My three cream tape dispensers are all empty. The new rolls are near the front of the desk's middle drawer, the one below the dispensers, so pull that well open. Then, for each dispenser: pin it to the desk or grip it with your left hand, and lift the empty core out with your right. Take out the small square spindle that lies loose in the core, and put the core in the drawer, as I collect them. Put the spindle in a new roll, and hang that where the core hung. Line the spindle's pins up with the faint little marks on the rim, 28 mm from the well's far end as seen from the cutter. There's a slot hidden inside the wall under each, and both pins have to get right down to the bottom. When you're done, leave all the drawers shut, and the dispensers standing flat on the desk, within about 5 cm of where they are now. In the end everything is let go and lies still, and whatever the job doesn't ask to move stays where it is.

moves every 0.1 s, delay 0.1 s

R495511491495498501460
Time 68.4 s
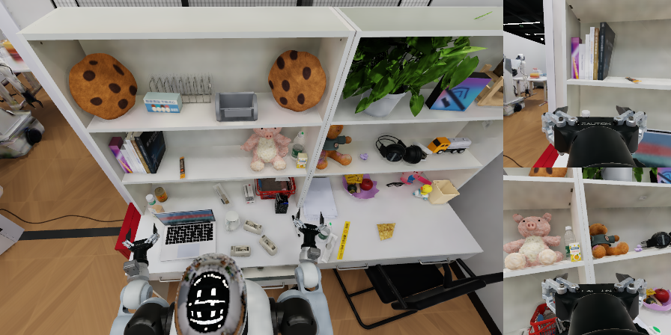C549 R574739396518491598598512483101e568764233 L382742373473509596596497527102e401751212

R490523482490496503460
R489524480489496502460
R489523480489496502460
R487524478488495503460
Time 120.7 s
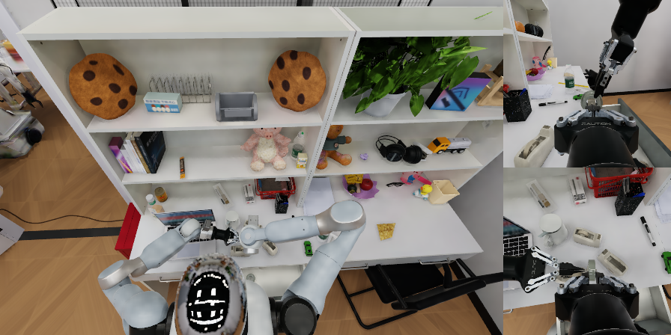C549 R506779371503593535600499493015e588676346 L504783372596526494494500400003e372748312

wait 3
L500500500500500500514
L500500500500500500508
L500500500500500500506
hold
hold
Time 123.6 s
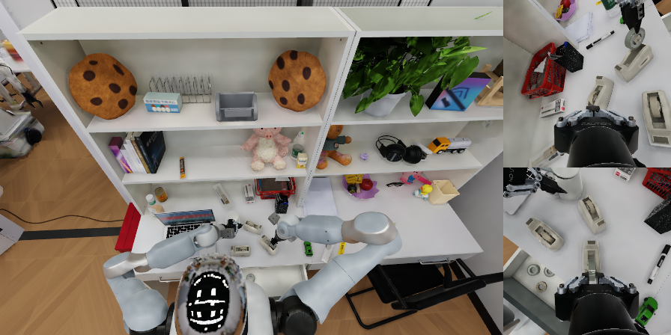C549 R534797375488598515576500565015e601664327 L493796401550567555509559419000e375742322

R502503500e486484508 L501509505503498504500e500446540
Re481478510 L501510503502498504500e504436547
R503499500 L495510506504499506500e507455532
L497513502502499505500
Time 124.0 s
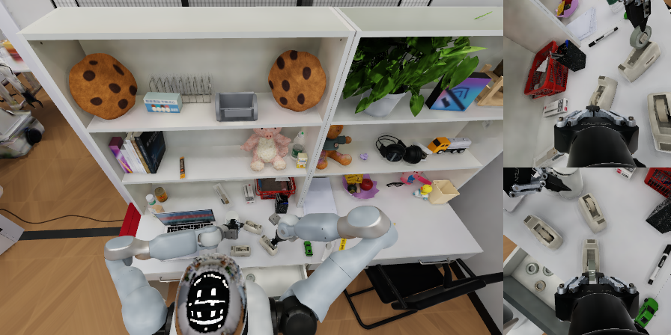C549 R534798375488598514575500566015e596660329 L495798403546567558509562422000e375728333

Re484484507 L502509501501500503500
Re478479510 L501506503502500502500
R503500500 L499506503
L500504501e505491507
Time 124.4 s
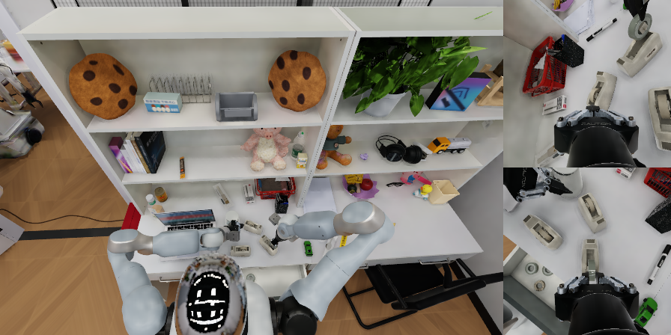C549 R535798375488598514575500566015e592655331 L495801404543567560508564423000e378723338

Re490491504 L500502500e504490507
Re490491504
hold
hold
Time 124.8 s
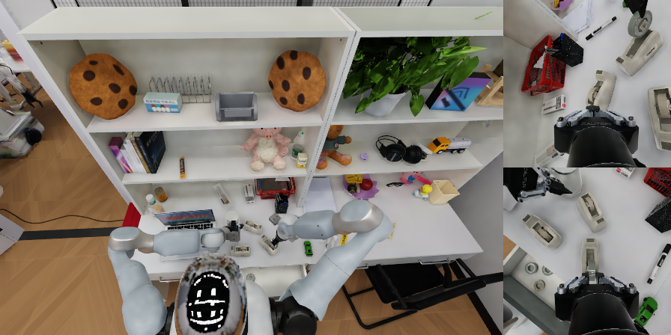C549 R535799375488598514575500566015e591654332 L494802404543567560508564423000e379721339

hold
hold
hold
hold
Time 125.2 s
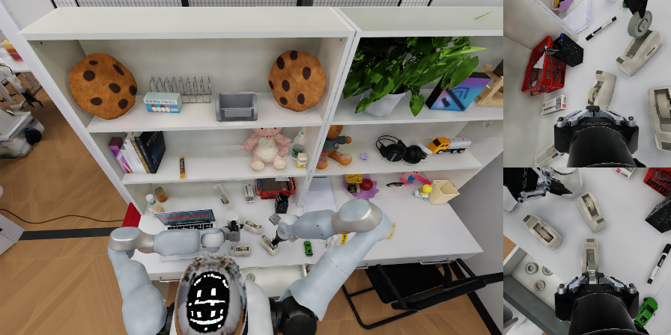C549 R535798375488598514575500566015e590654332 L495802404543567560507564423000e379721339

hold
R496500505
R491500510
R493504510
R498507506e485497512
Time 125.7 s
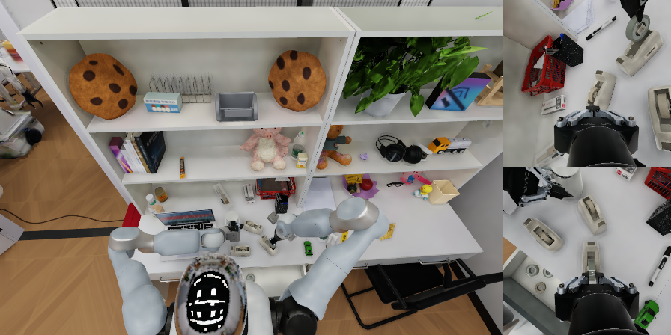C549 R533799376488598514575500566015e588653334 L495802404543567560507564423000e379721339

R501510502e485497512
R503512501
R503513501
R502513501
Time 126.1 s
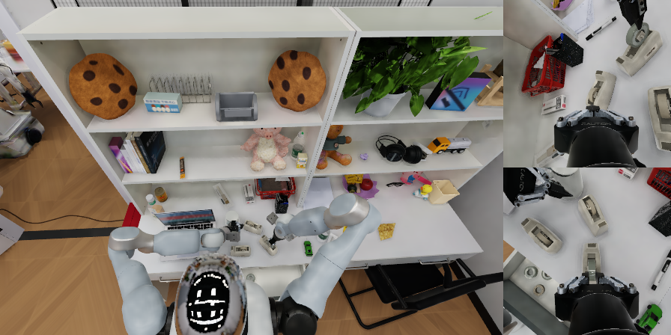C549 R532802377487598514575500566015e584653338 L495802404543567560507564423000e379721339

R502508502
R501506502
R500507503e494502506
R500507502e494502506
